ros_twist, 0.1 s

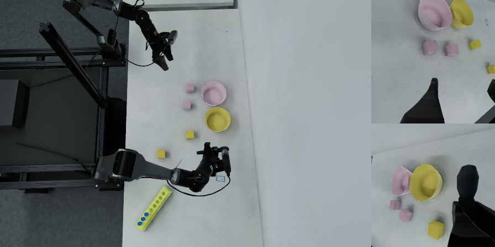R 460 -236 129, 36 62 -70, 18 -78 -60, 17. L 273 153 171, 43 -53 -73, -26 -85 46, 70. Camera 331 -473 1297, 1 29 -96, 100 -3 0

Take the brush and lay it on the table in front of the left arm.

right_twist: {linear: {x: -0.055, y: 0.258, z: -0.007}, angular: {x: 0.41, y: 0.11, z: -0.04}}
right_gripper: {position: 0.000}
left_twist: {linear: {x: 0.083, y: -0.108, z: -0.023}, angular: {x: -0.43, y: 0.51, z: -0.14}}
left_gripper: {position: 0.069}
